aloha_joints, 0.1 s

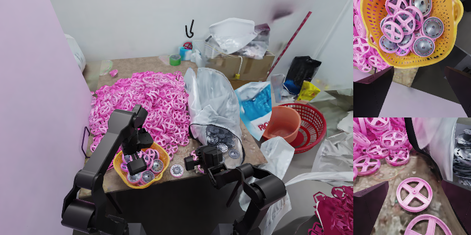R joints 22 99 27 41 5 2, 377 -95 45, 83 24 -51, 28 -96 1, 80. L joints -14 84 85 -89 -10 48, 247 203 211, 8 15 -99, -87 -48 -14, 75. Camera -124 31 836, 69 -1 -72, 0 -100 2
[-0.240, 1.470, 1.489, -1.548, -0.168, 0.832, 0.87, 0.385, 1.734, 0.476, 0.717, 0.094, 0.041, 0.93]

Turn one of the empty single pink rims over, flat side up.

[-0.240, 1.470, 1.489, -1.548, -0.168, 0.832, 0.88, 0.381, 1.797, 0.478, 0.777, 0.085, 0.037, 0.93]
